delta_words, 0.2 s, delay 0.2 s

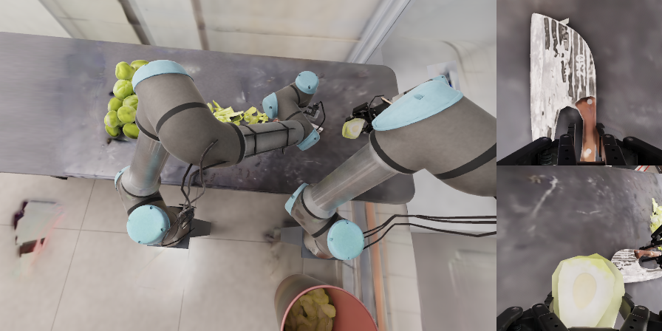R 468 816 437, -59 81 -5, -73 -50 47, 78. L 206 878 469, 0 100 0, -43 0 -90, 27. Camera 896, 1 95 30, 100 -2 0

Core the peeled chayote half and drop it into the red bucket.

R right 1 up 1 tipaway 31 ccw 42 tipleft 3 close 40 L left 2 down 2 tipaway 0 open 12
